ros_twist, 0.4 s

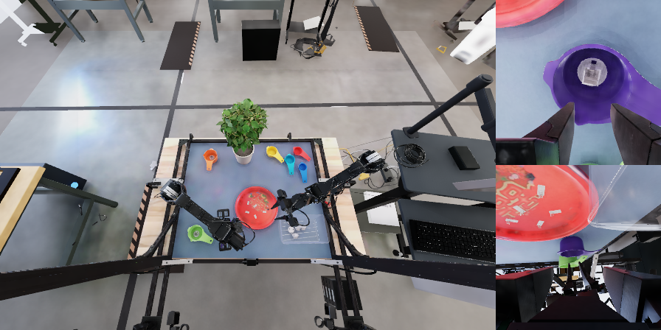R -149 -117 137, -28 77 -57, -96 -27 11, 52. L -216 135 83, 12 4 -99, -99 -11 -12, 26. Camera -301 19 1035, 43 0 -90, 0 -100 0

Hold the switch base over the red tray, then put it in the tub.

right_twist: {linear: {x: 0.004, y: 0.018, z: 0.002}, angular: {x: 0.05, y: 0.12, z: -0.06}}
right_gripper: {position: 0.052}
left_twist: {linear: {x: 0.000, y: 0.000, z: 0.000}, angular: {x: 0.00, y: 0.00, z: 0.00}}
left_gripper: {position: 0.026}
